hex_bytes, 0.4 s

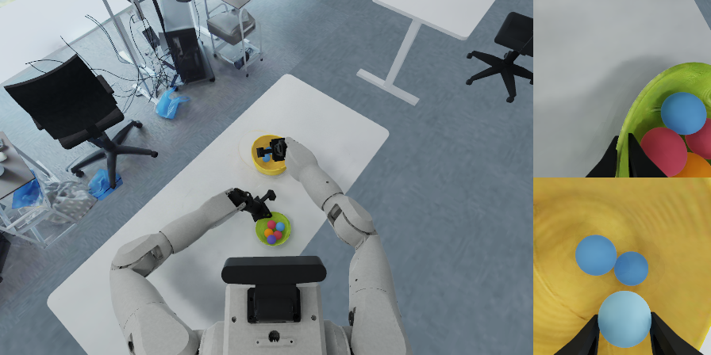R 37 1231 800, -22 86 47, -15 -50 85, 38. L 8 1281 494, 63 78 -4, 34 -32 -89, 7. Camera 1322, 0 88 47, 100 0 0

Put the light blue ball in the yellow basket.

8027E289F800800800A06800800800800800800FFF
